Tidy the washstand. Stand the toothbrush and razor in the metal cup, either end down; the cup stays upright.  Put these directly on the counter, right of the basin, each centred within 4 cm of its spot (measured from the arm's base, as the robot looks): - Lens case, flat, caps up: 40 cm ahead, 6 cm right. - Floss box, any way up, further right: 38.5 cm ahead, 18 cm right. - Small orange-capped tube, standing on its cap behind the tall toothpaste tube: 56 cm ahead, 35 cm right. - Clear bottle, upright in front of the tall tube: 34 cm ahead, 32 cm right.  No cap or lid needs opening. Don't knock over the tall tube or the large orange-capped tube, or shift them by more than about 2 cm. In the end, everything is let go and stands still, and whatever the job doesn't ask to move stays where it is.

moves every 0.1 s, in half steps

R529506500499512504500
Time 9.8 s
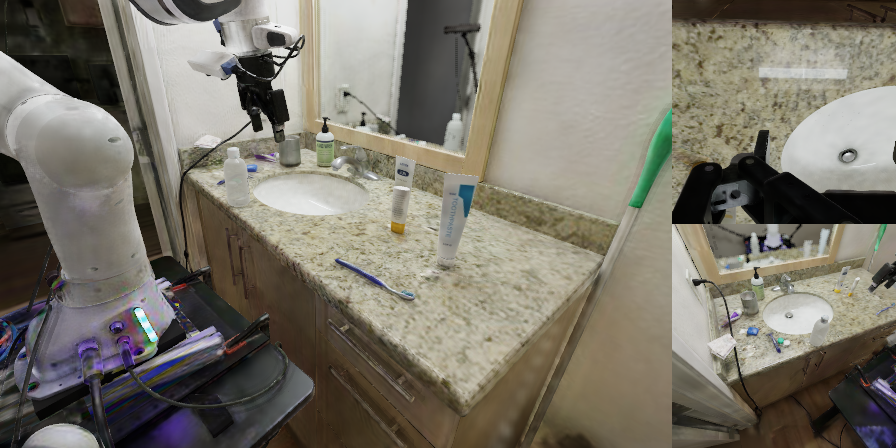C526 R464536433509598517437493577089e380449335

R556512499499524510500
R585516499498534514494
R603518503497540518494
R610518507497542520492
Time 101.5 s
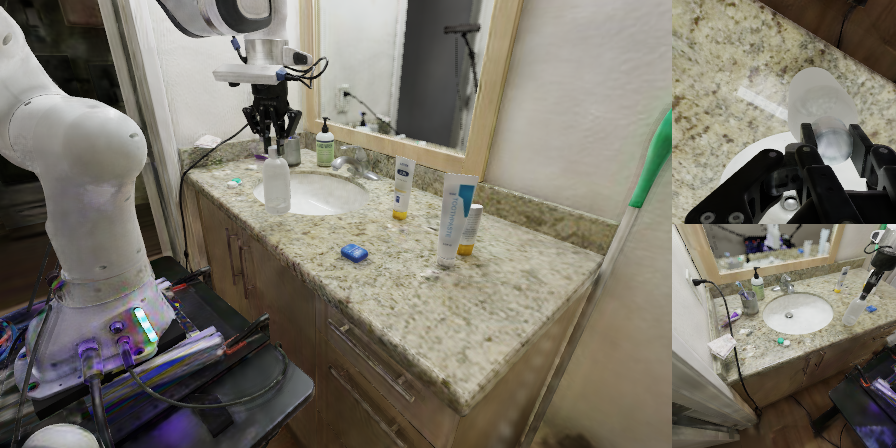C526 R465544441499600501408499540030e400440347

R561484413499494498490
R561484413498494499490
R561484415496492499490
R561486415496492499490
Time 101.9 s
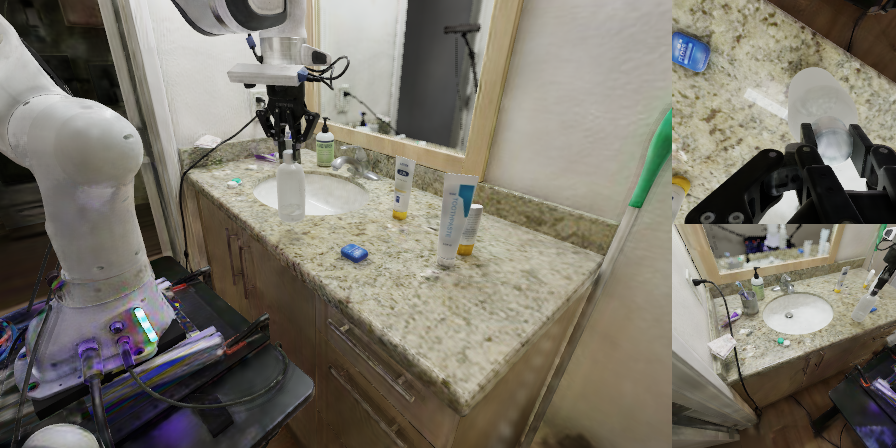C526 R475544430499600502407499538030e398441344

R563486416496492499490
R563486416496494499490
R563484416498494499490
R565484416498494499490
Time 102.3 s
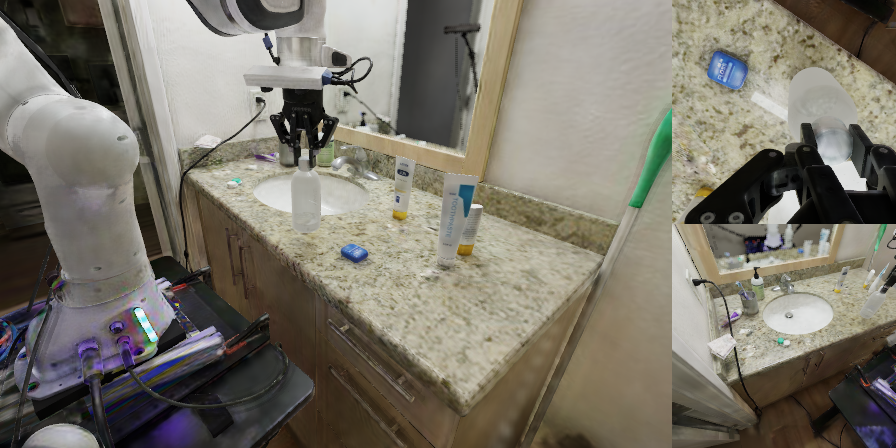C526 R485544417500600502406499535030e398441342

R566482419498494499490
R570480420496494499490
R572480420496494499490
R572482420494494498490
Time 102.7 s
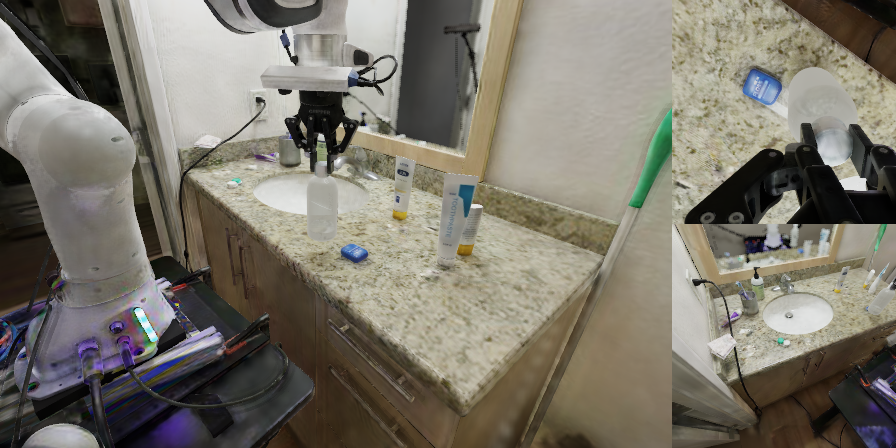C526 R494543406500600503405499532030e398442341

R574484421494494500490
R576486419494494500490
R576488419493494502490
R579490418493494502490
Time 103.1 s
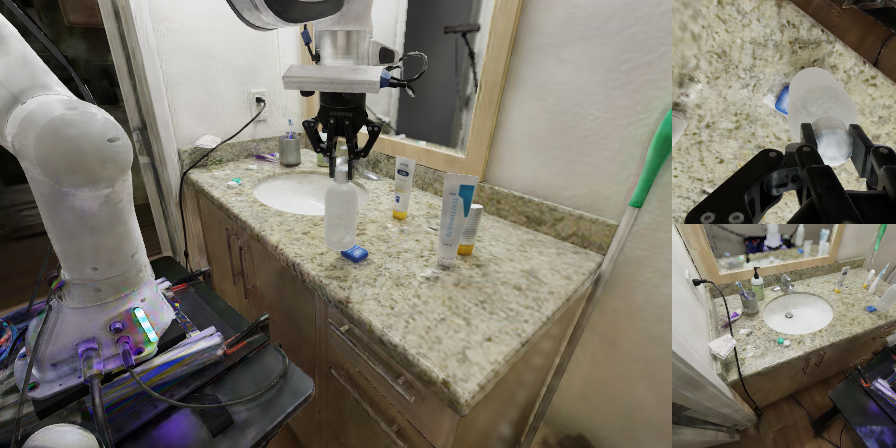C526 R503543395500600504405499530030e400441342

R579490416491494502490
R581490416491494502490
R581494416492494500490
R581498416492494500490
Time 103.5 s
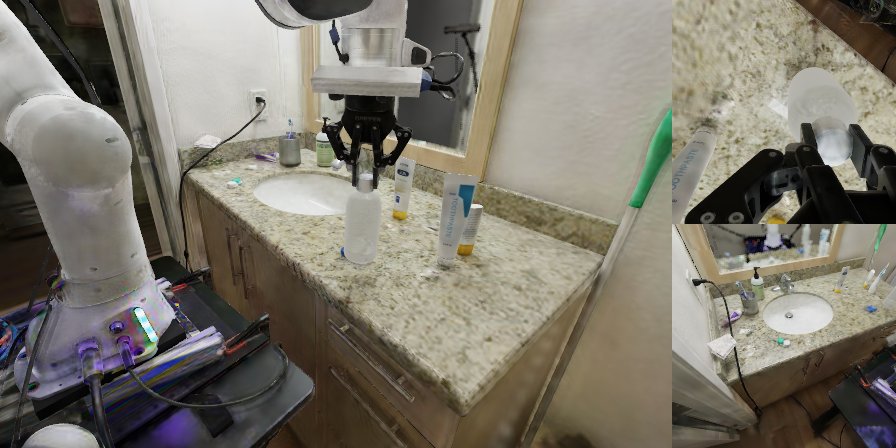C526 R513543384500600503404499527030e405440344

R578502420494494500490
R563500443494496500490
R556512455494496500490
R548520470
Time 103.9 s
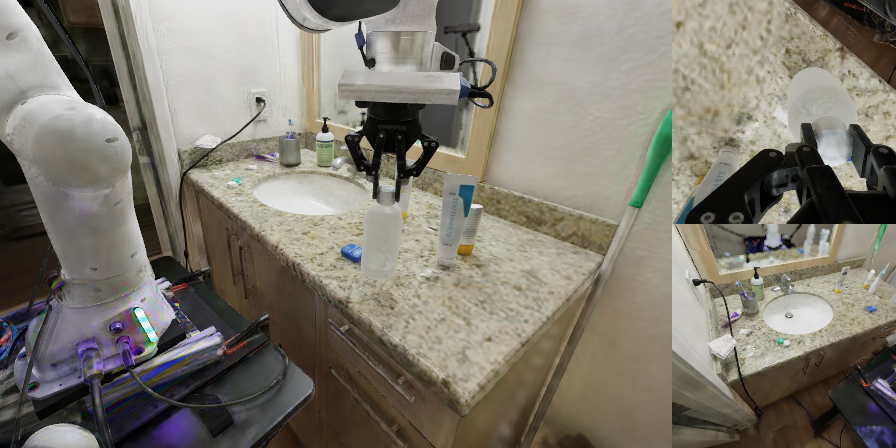C526 R520545375500600501403499525030e409439347

R542526474498496499490
R536522481
R530512490
R524504496
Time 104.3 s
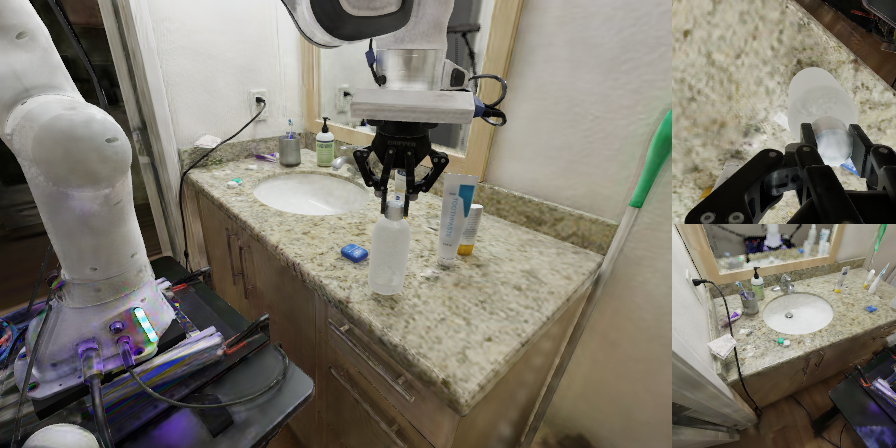C526 R523549372499600500403499524030e413439350

R520506501
R518508503
R516512502
R516510502
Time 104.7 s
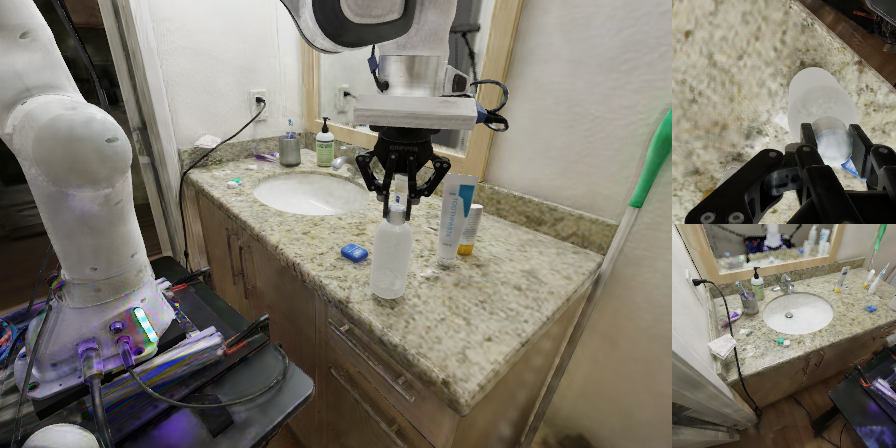C526 R524551372499600500403499524030e415439352

R514512504
R512514503
R511512505
R509512505
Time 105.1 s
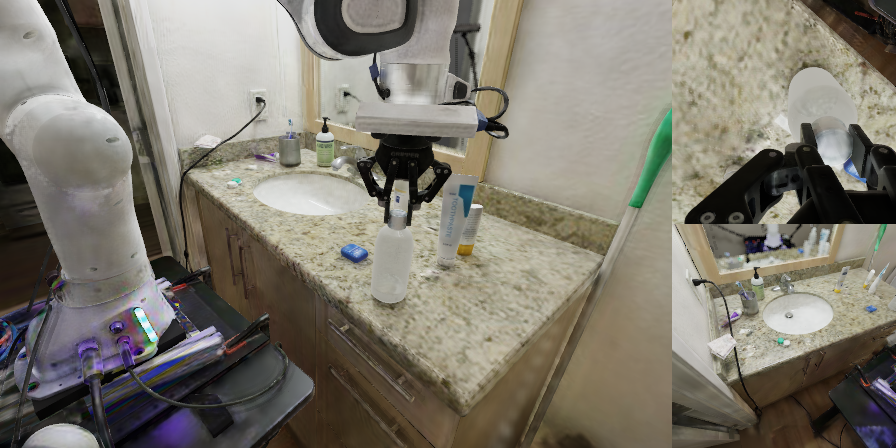C526 R524553372499600500403499524030e416439353

R509506505
R509502505
R509500505
R509498505
R509498507
R509498507
R509498507
R507498504
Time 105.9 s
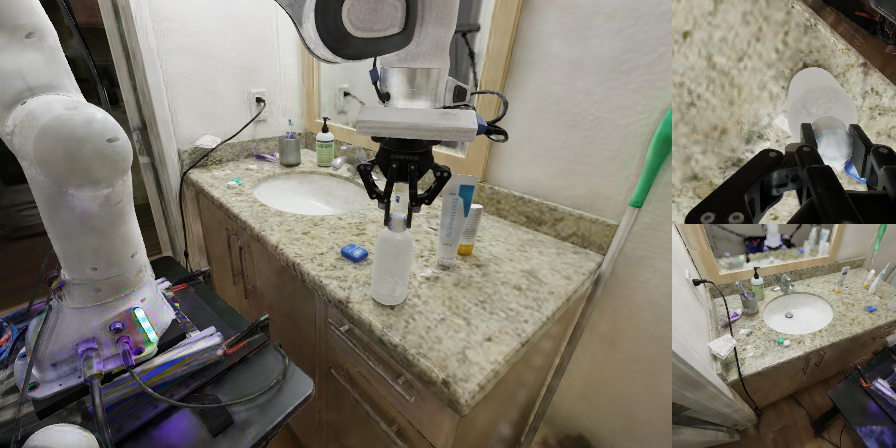C526 R524554372499600500403499524030e417439353

R507498504
R507498504
R507498504
R505496504
R506496502
R506496502
R506496502
R506496502
R505496504
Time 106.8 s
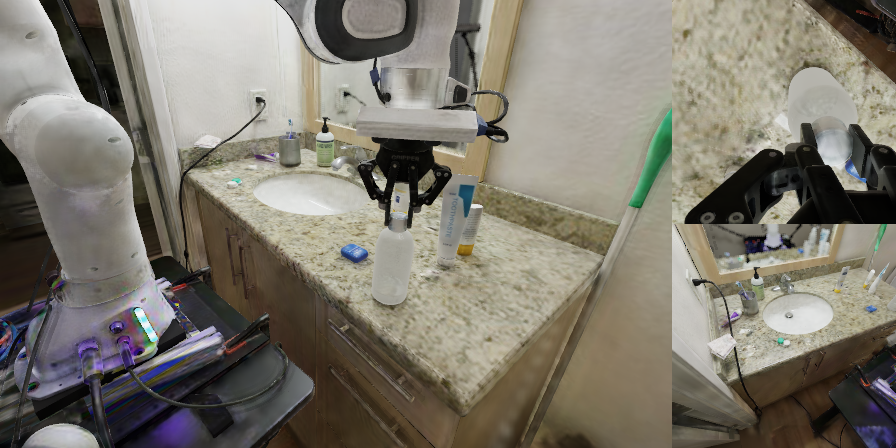C526 R524554372500600500403500524030e417439353

R505496504
R505496504
R506496502
R504496501
R504496501
R504496501
R504496501
R504496501
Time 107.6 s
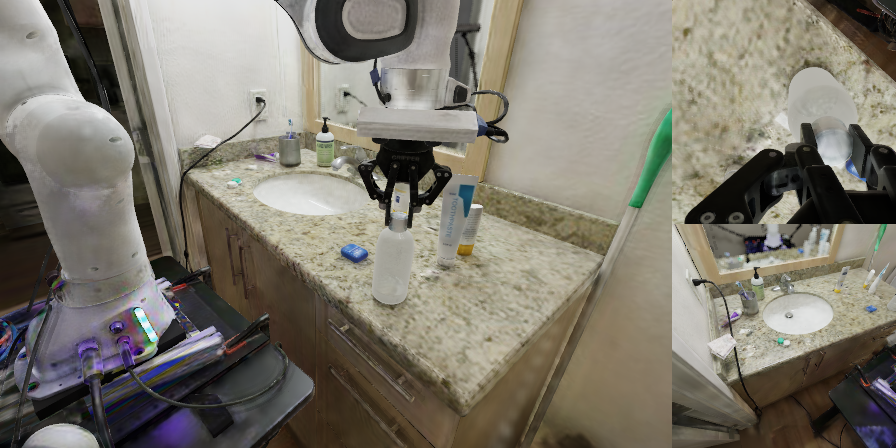C526 R525554372500600500403500524030e417439353

R504496501500500500533
R504496501500500500533
R504496499500500500533
R502498499500500500524
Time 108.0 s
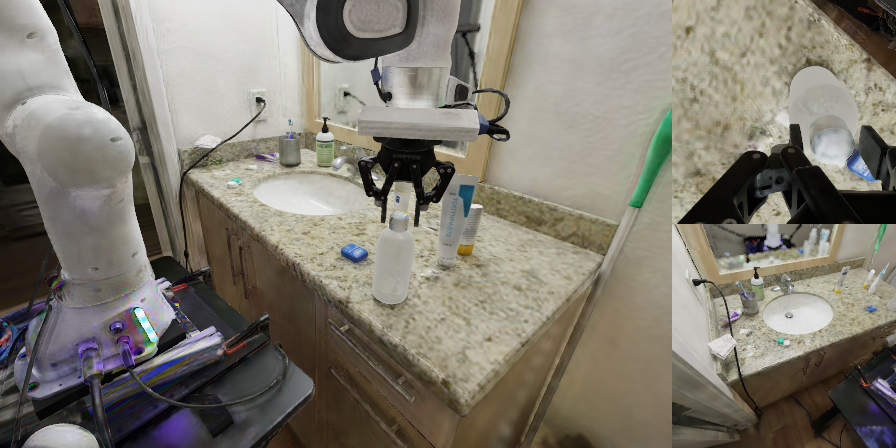C526 R525554372500600501403500524051e417439353

R501500498500500500516
R500500500500500500507
hold
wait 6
R494460507
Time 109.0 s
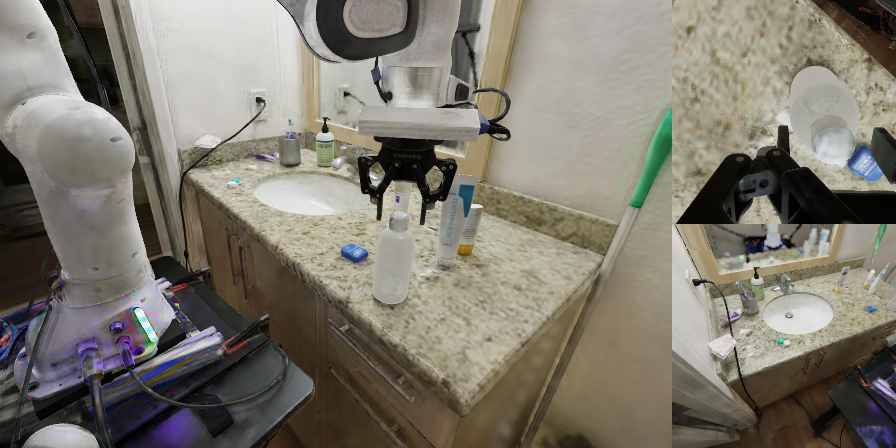C526 R525553372500600501403500524063e416439353

R488418513
R468416535
R448430552
R435454557
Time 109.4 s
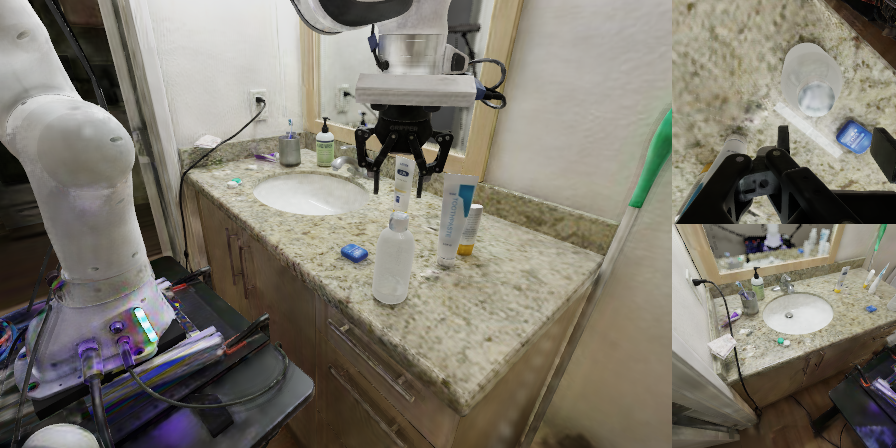C526 R524545378501600503402500522063e413439350

R426482558493502502500
R422502557493502502500
R422512557494504500500
R422518557494504500500
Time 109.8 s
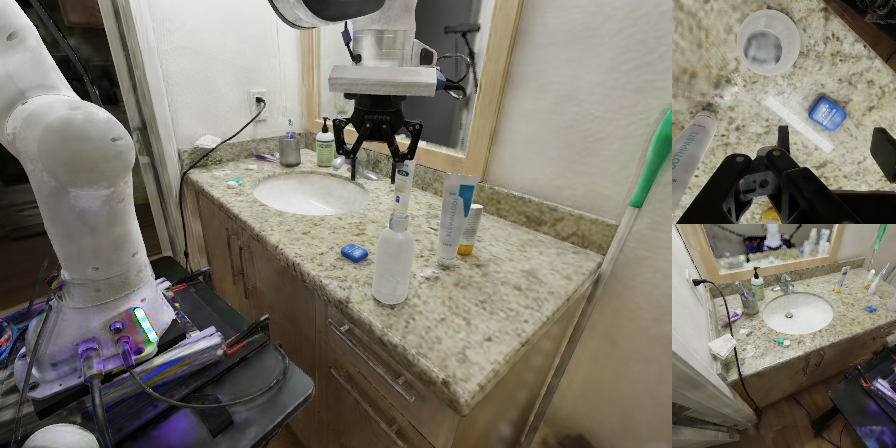C526 R514543391499600503402498521063e408439347

R423518560494504498500
R428518559495504496500
R431518562495504496500
R433520563495504495500
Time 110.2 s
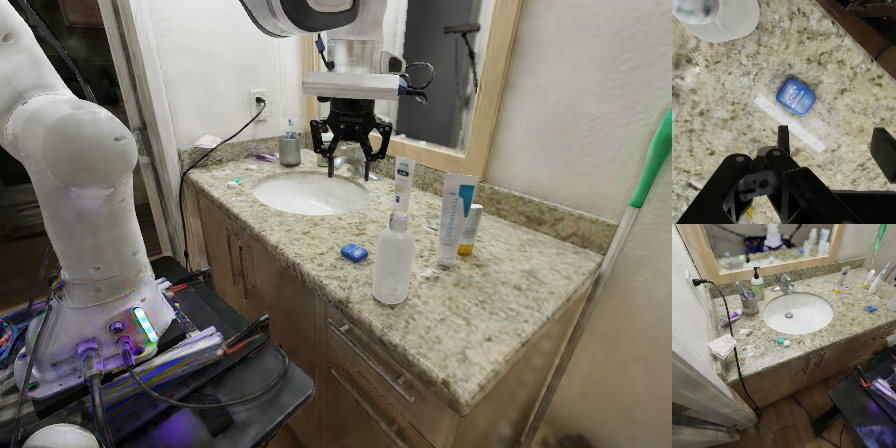C526 R504546402498600502402498521063e406440346

R435520563495504495500
R434522565497504495500
R434520565499506496500
R434520565499506498500
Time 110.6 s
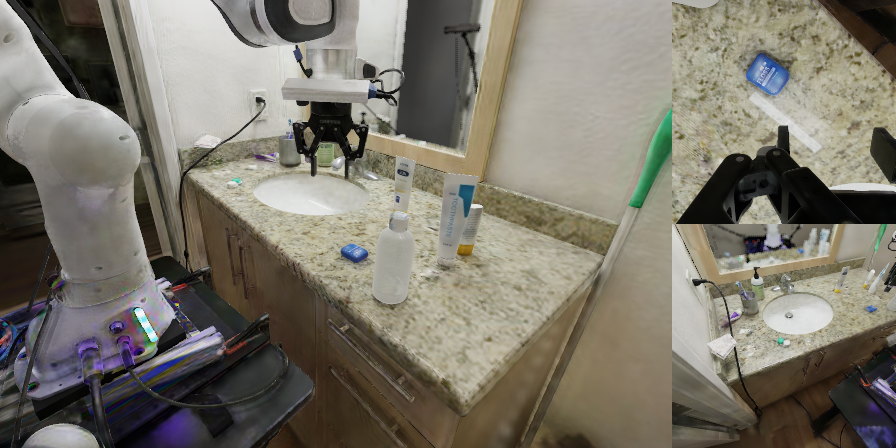C526 R496549413499600500402499520063e406439347

R434520567499506498500
R433522569501506498500
R435522569501506498500
R436524567499506498500
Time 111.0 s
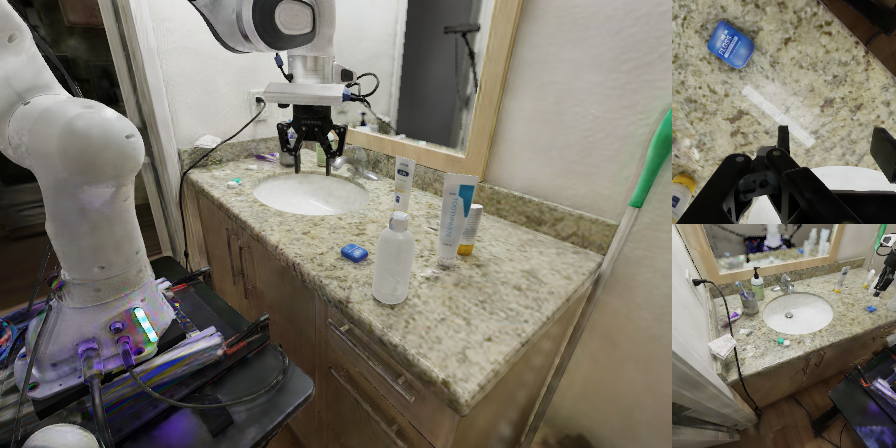C526 R486551424499600501402499520063e406439348

R438526568499506498500
R440528568499506498500
R440530568496506499500
R440530568496506499500
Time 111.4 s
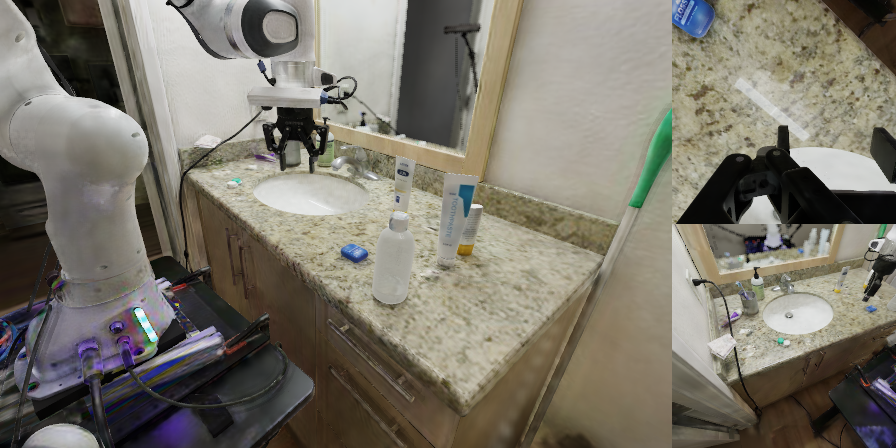C526 R477554436499600502402499520063e407439351

R442530569496506499500
R444530570496506499500
R446530570496506499500
R447528573496506499500
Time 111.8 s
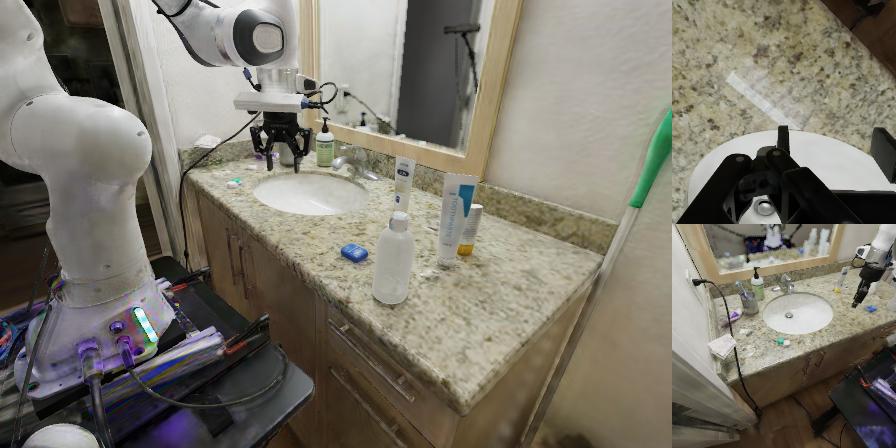C526 R468557446499600502402499520063e409438356

R448526575496506499500
R448526577496506499500
R450526577496506499500
R448528577496506499500
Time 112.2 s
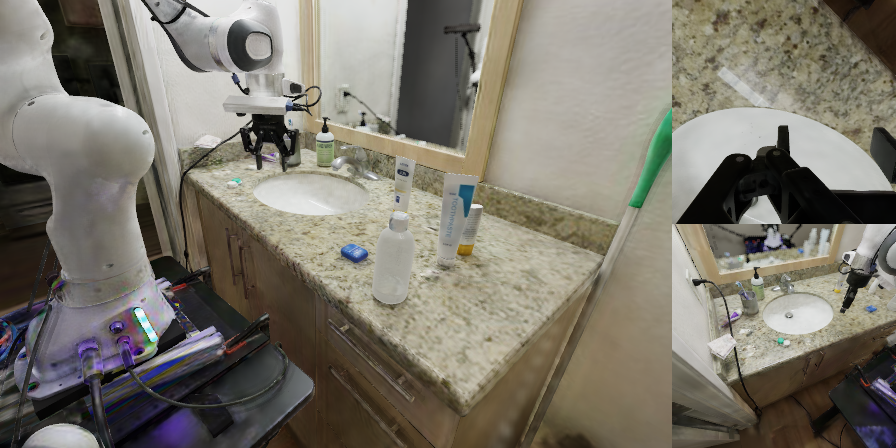C526 R460559456499600502402499519063e410437362

R447528579496506499500
R447530579496506499500
R447530579496506499500
R447530579496506499500
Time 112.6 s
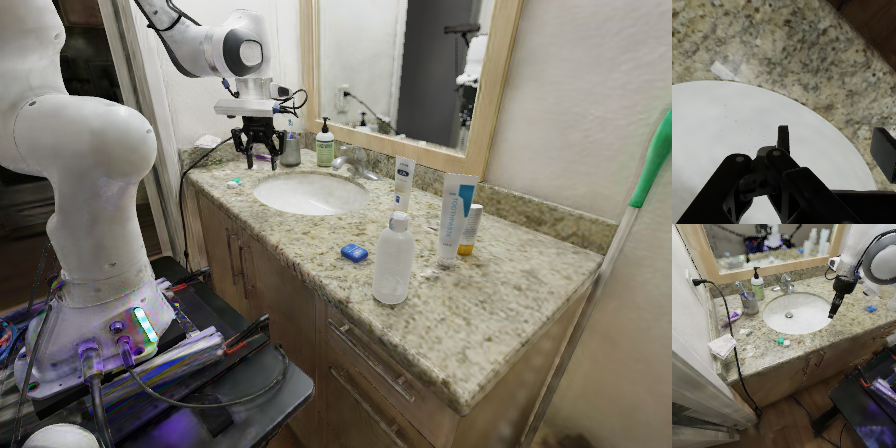C526 R451562467499600501402499519063e412438371

R447530579496506499500
R447528581498506499500
R444530582498506499500
R445530580498506499500
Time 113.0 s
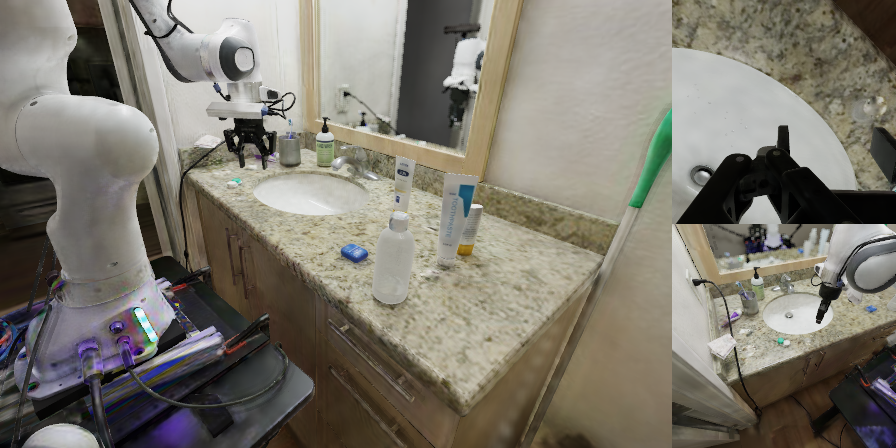C526 R443565479500600502402499519063e413439380

R445530580496506499500
R445530580496506499500
R447530581496504499500
R447532581
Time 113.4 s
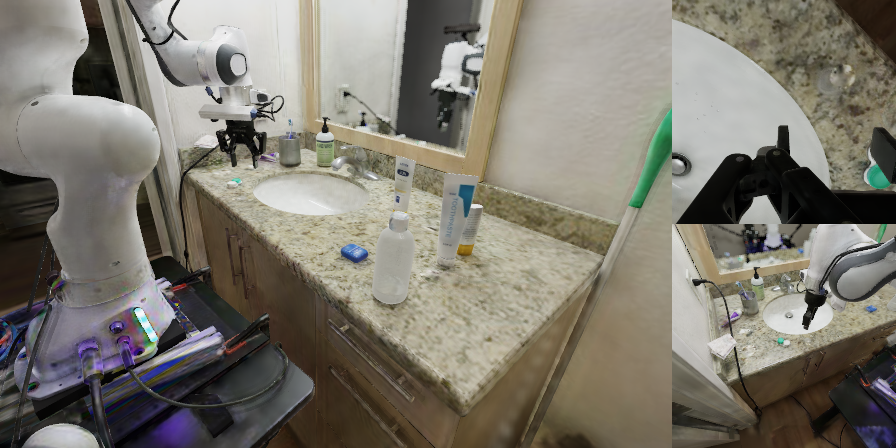C526 R433569491499600502402499519063e414442391

R447532581
R447532581496506499500
R452538578497506497500
R458540569497504497500
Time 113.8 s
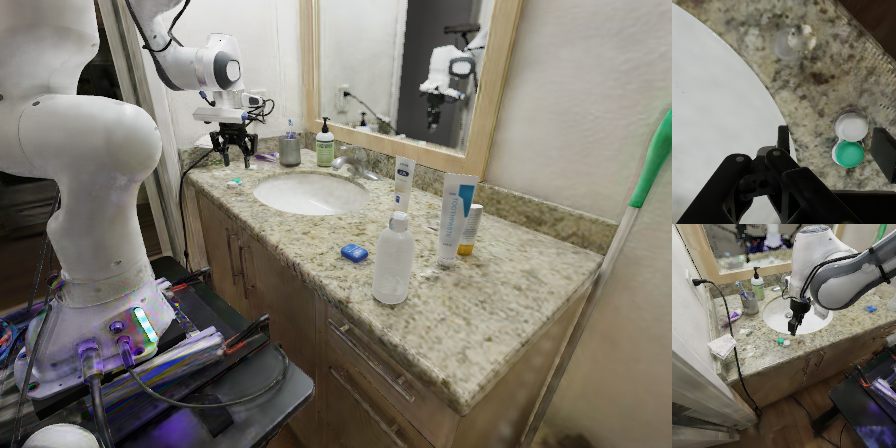C526 R424572503498600502402498520063e414445400

R465538561495504496500
R474534551495504495500
R483528539495504495500
R491528526495504495500
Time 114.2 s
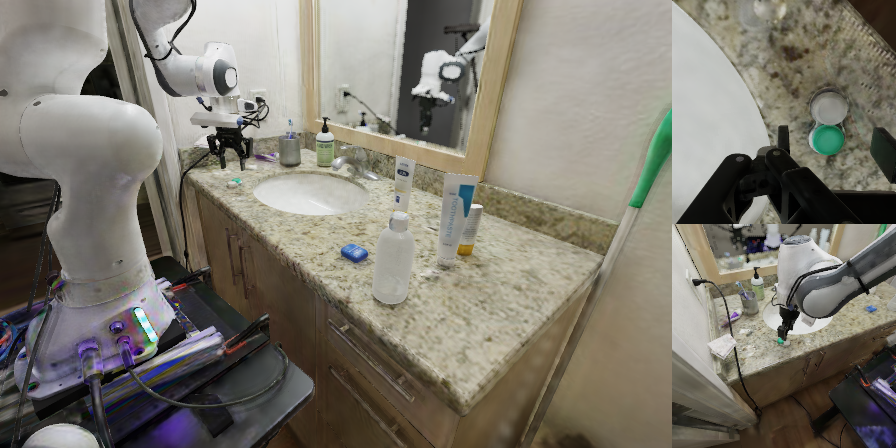C526 R419577510498600502402498520063e414449408

R495528517497504495500
R499526512497504495500
R499526510497504495500
R497524510497502495500
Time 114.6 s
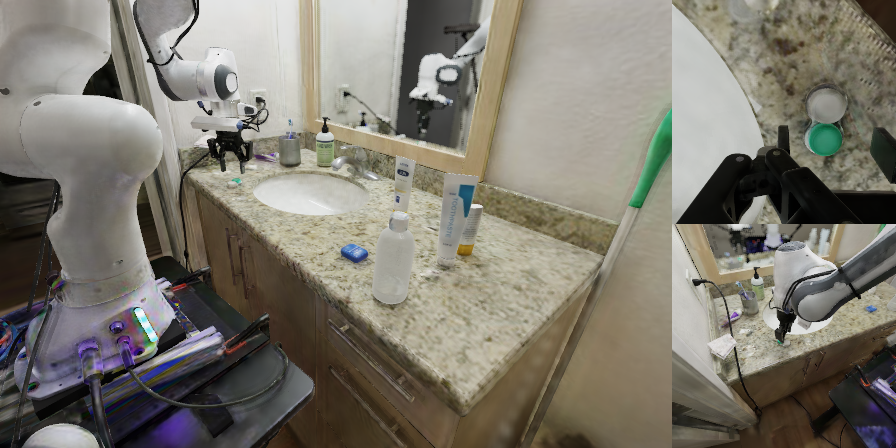C526 R418580512498600501402498520063e414451411

R497524510497502495500
R497524510499504496500
R498520508499504496500
R500514506499504496500
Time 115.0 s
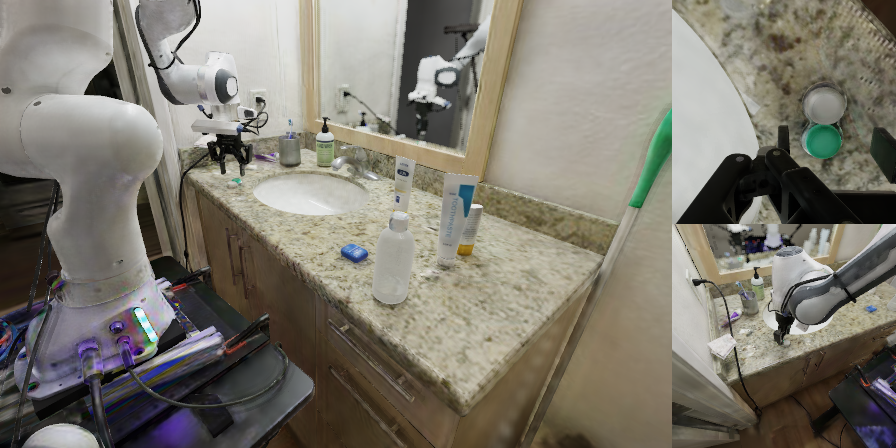C526 R417582513498600501402497520063e414452412

R501510504499504496500
R501506502500504494500
R502506501500502494500
R502506501497502495500
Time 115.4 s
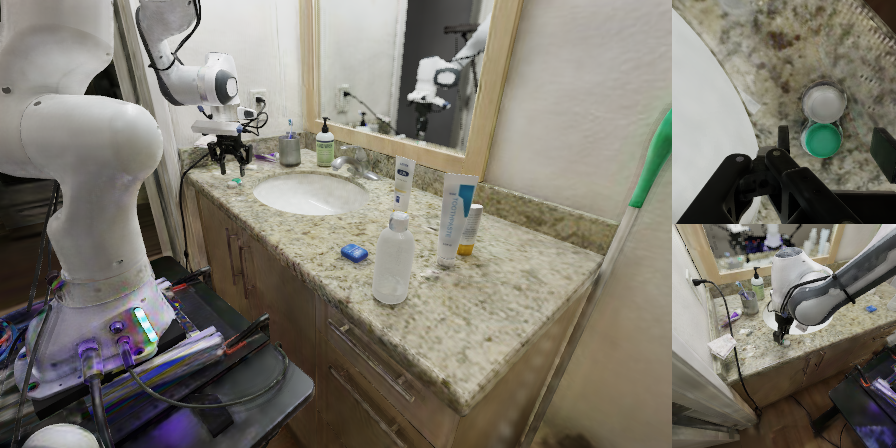C526 R417582513498600501402498520063e414453413

R502506499497504495500
R502506499497504495500
R502506499497504495500
R502506499497504495500
R502506499497502495500
R502506499
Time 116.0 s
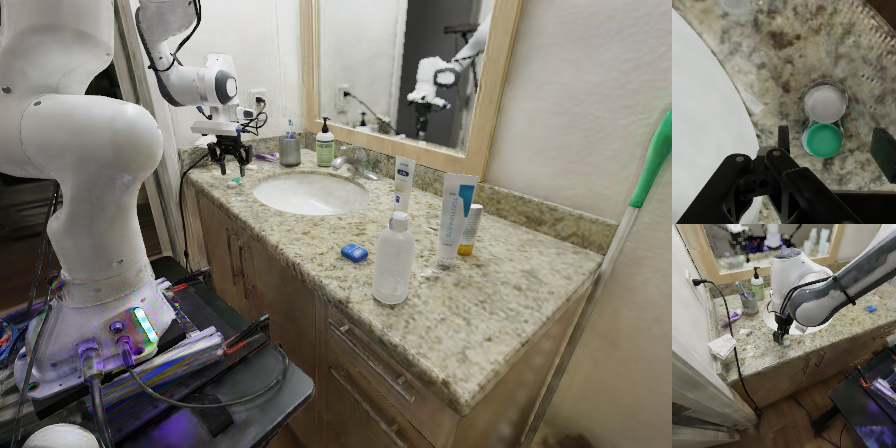C526 R417583513499600501402499520063e414453413

R501504498
hold
hold
hold
hold
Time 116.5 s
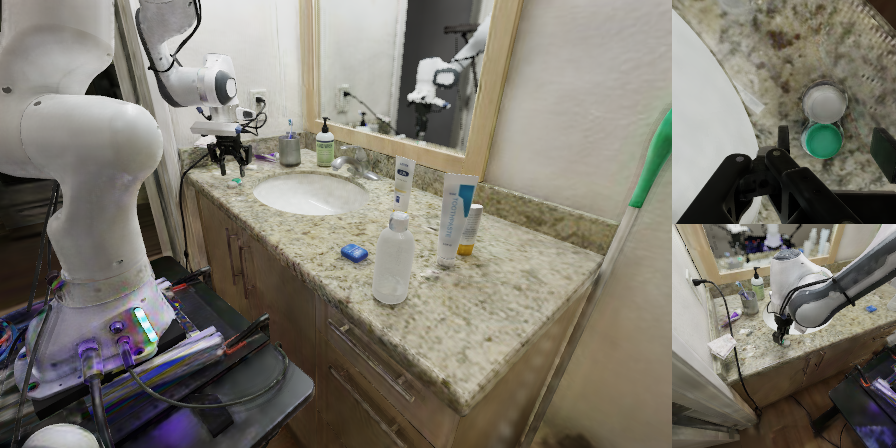C526 R417583513500600501402499520063e414453413

hold
hold
R503500497
R503500497
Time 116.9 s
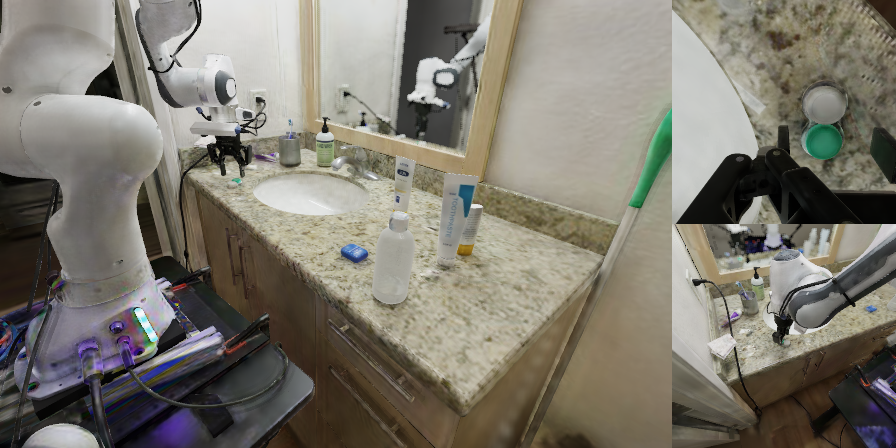C526 R417583513500600500402500521063e414453413

hold
hold
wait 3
R500512500
R500520500
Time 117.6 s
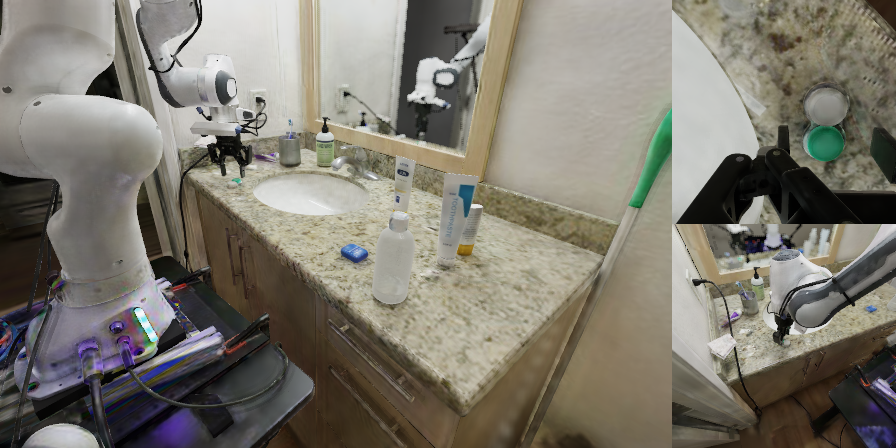C526 R417584513500600499402500521063e414453414

R500528500
R499526502
R500524506
R500522508
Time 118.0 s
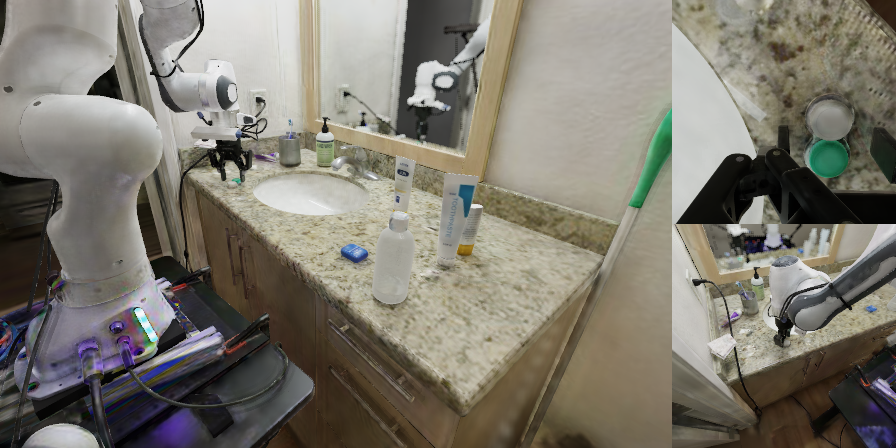C526 R417587511500600497402500521063e414454415

R501520511506498500500
R501516511506498500500
R501514511506500500500
R499514510
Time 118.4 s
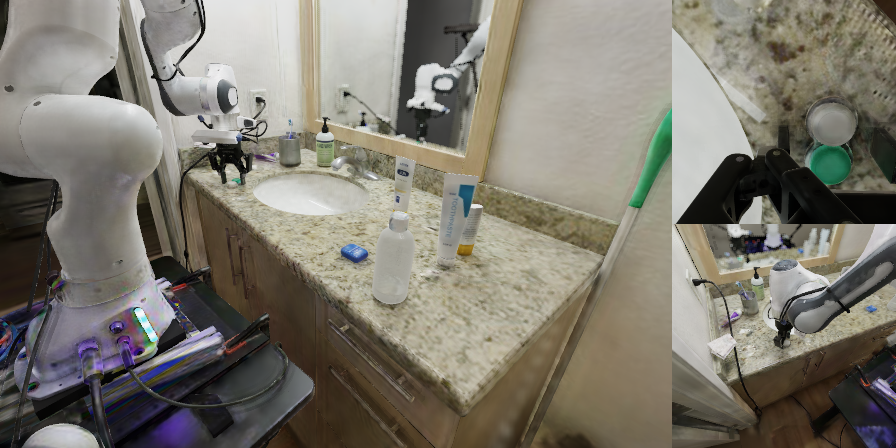C526 R417589512500600497402500520063e415456416

R501510511
R502508509
R502504509
R502504509
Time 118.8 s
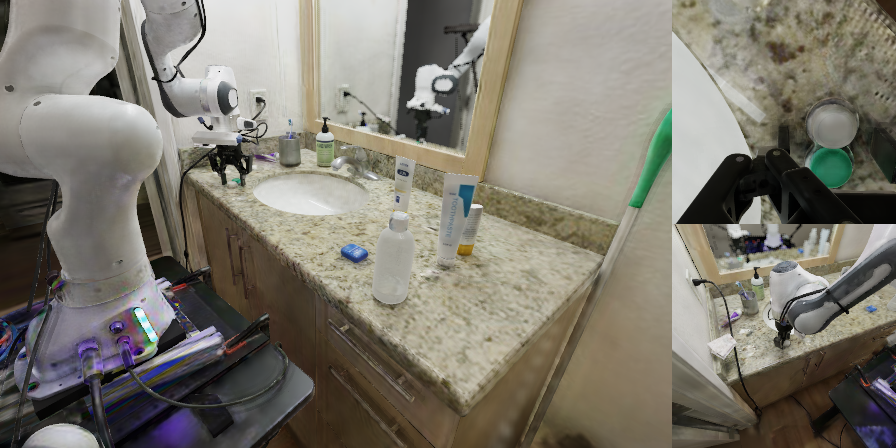C526 R417590512500600497402500520063e415456417

R502502509506500500460
R502502509506500500460
R502502509506500500460
R502502509506500500460
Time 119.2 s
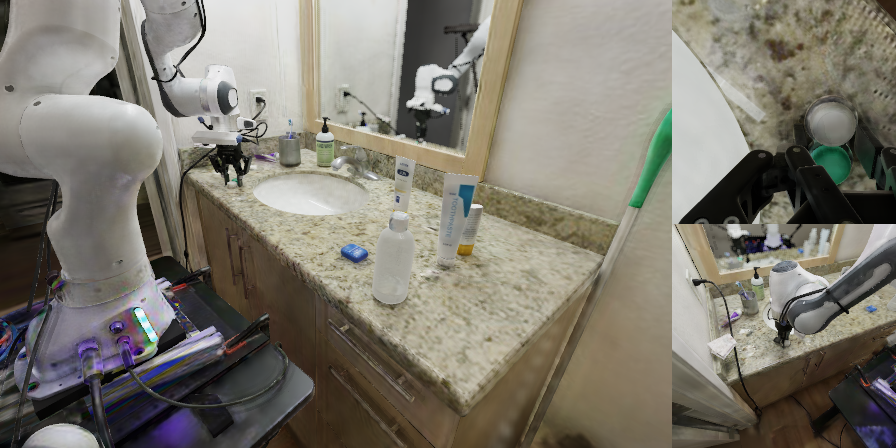C526 R417590512500600498402500520041e415456417

R502504507504500499460
R501506502504500499465
R502506501502500501465
R502506499502500501465
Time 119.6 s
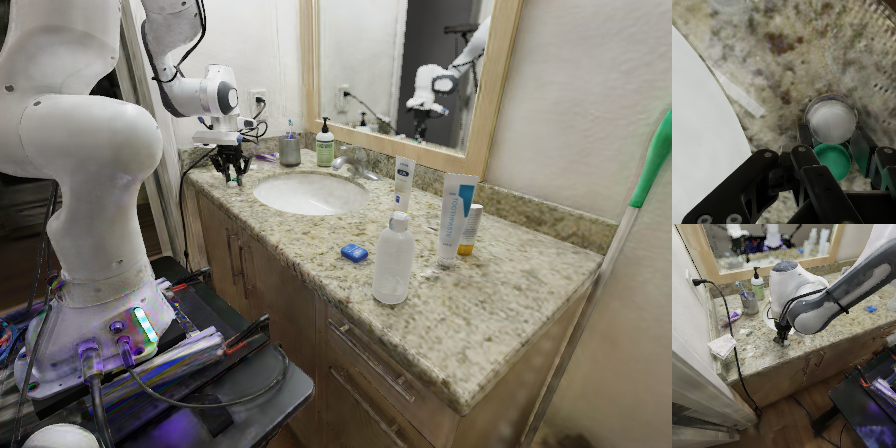C526 R417590513500600499402500520035e415456417

R501506498
R501506498
R501506498
R501506498
R501506498
R501506498
R499506496
R499506496
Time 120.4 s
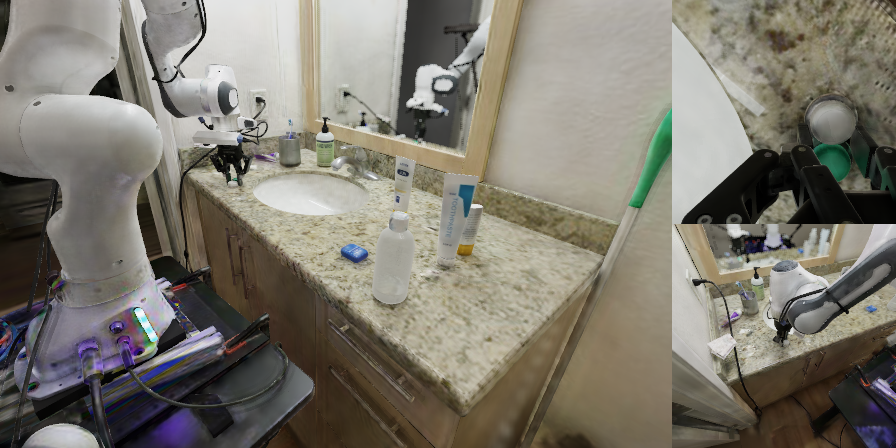C526 R417590513500600500402500520035e415456416

R499506496
R499506496
R499506496
R499506496
R504464485
R507424475
R518418449
R526418420
R530432398
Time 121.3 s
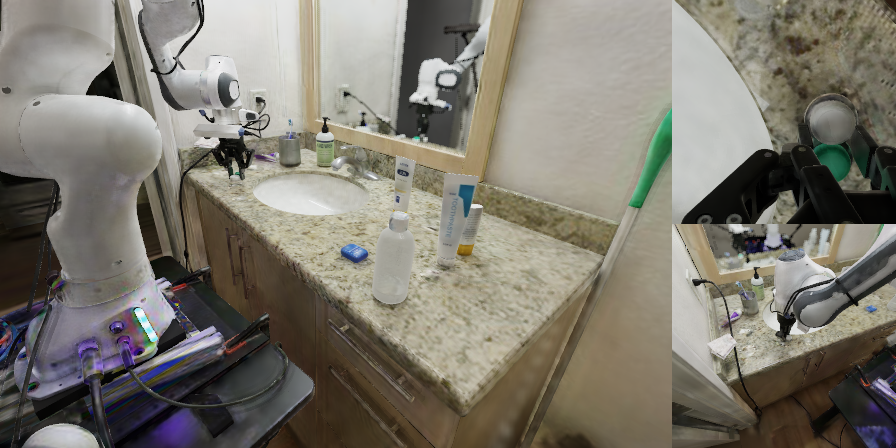C526 R420584512501600502402500521035e415453412

R531450386
R532464382497498503490
R531472386
R537474394
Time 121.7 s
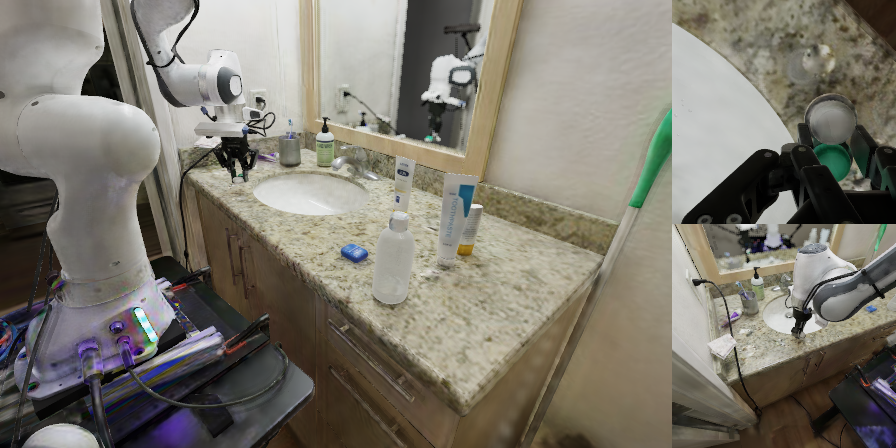C526 R427581496501600499402501521035e415446401

R542474400
R545474403503500503490
R549474406
R550474408
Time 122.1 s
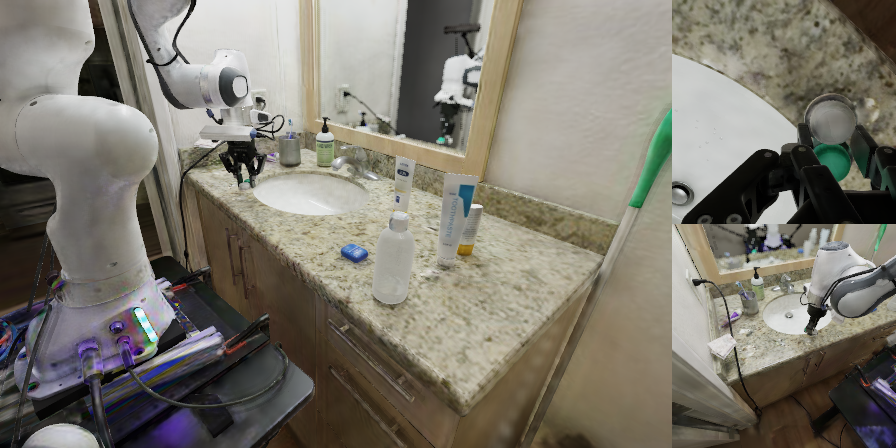C526 R436581483501600499403502522035e415442393

R549474412
R552476415
R554476417
R553478419
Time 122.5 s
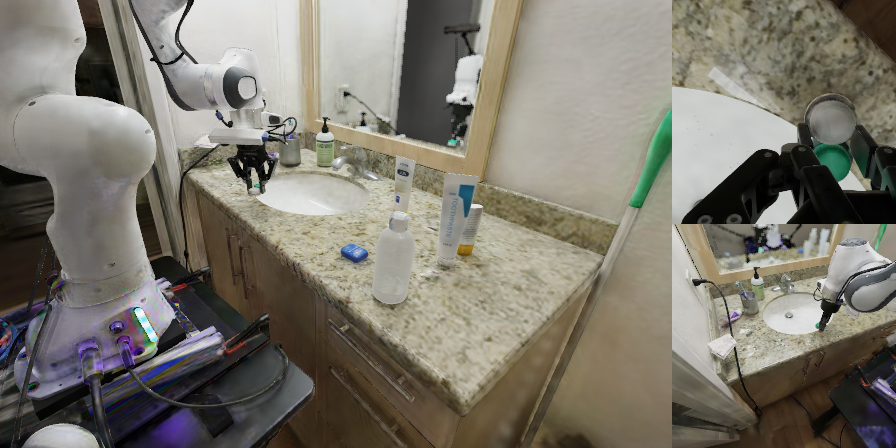C526 R446580471502600499403502523035e416440386

R555478422
R556478424
R556478426
R557478429
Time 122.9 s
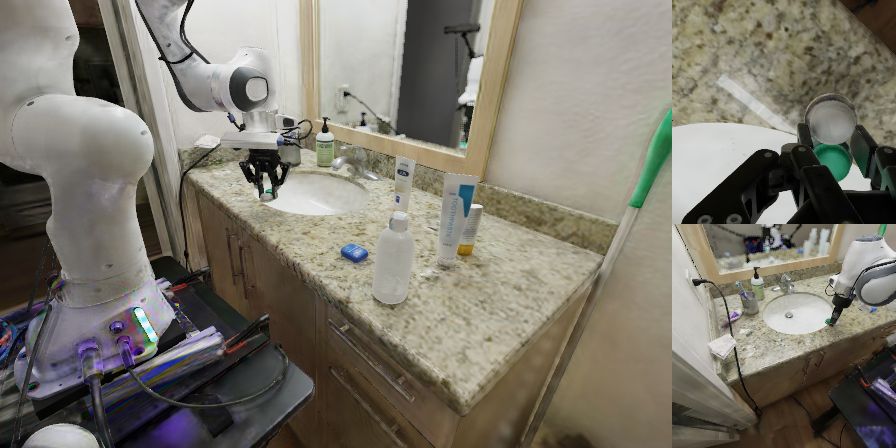C526 R456580460501600498403501523035e416439380

R559478429503500503490
R558480431
R558480431
R561480430
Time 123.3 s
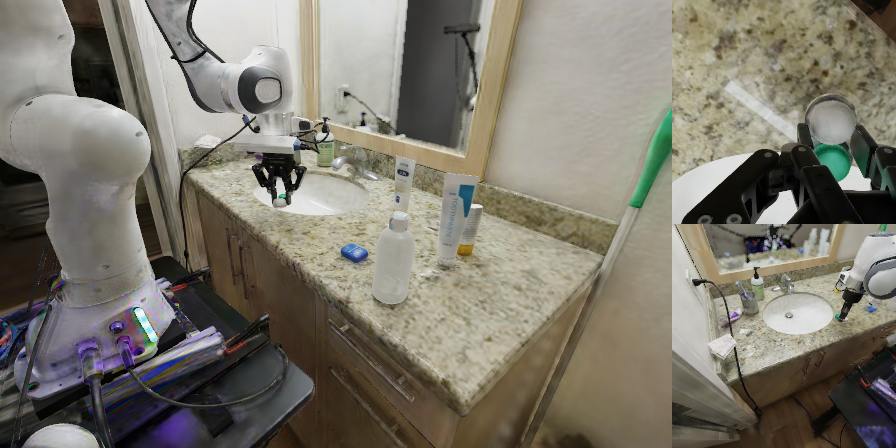C526 R465579451500600499403501524035e417438376

R561480430
R563482430
R563484428
R563486430
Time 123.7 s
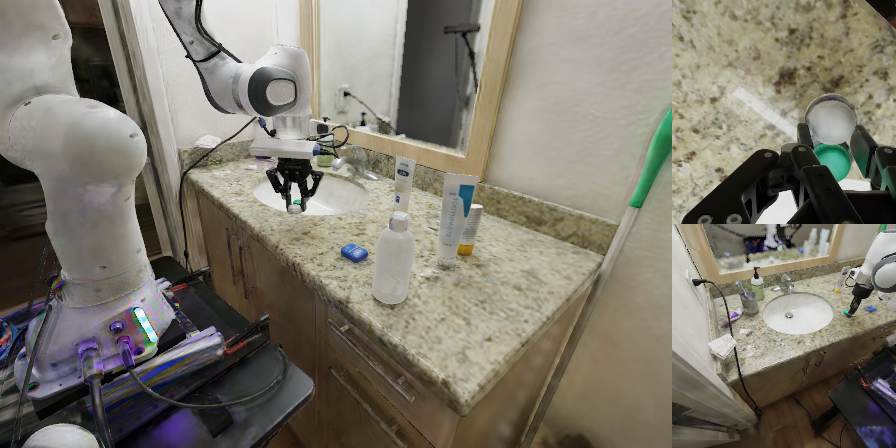C526 R476579441500600499403500525035e418438373

R562496432
R556504439
R550510445
R541512457
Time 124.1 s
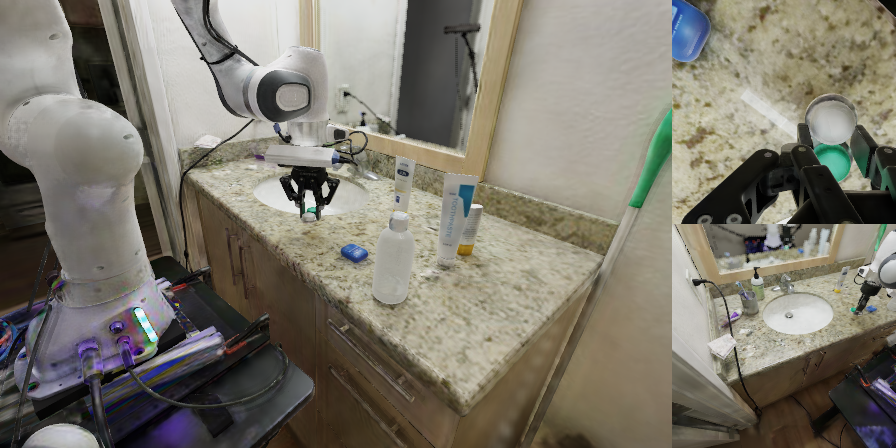C526 R486580430500600499403500525035e420438372

R528520474
R516526486
R507522496
R502522499
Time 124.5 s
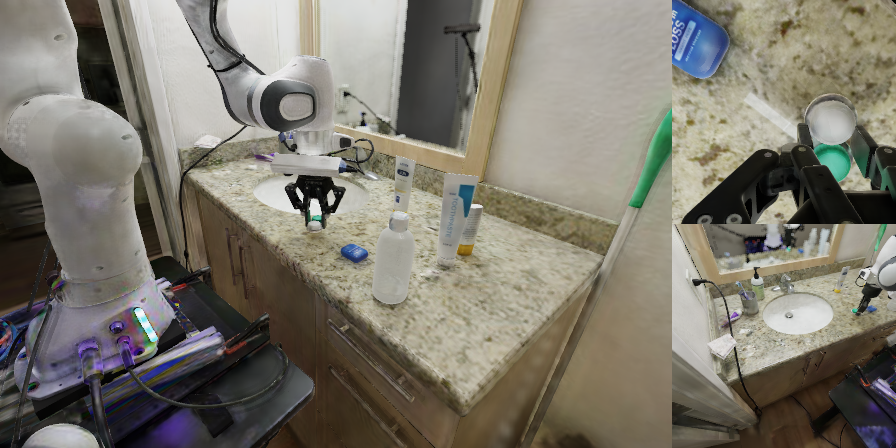C526 R488584428501600499403501524035e422439374

R502518501
R501516502
R501512504
R499512504
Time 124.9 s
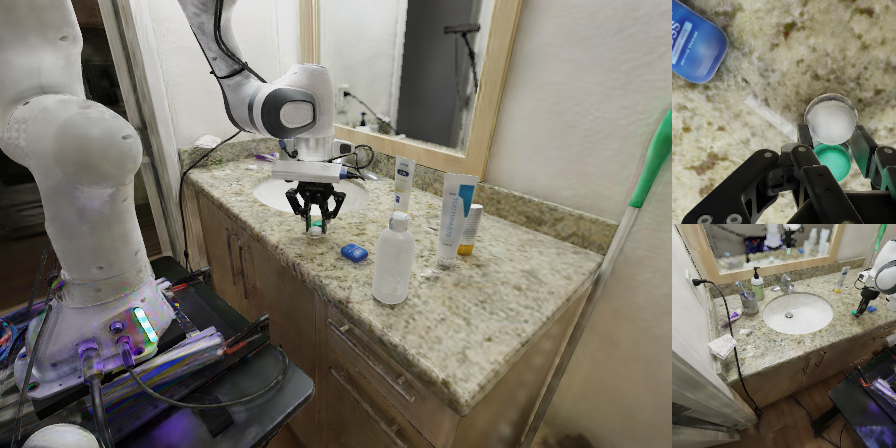C526 R489587427501600498403501524035e424440377

R499512504
R498510506
R498508506
R498504506
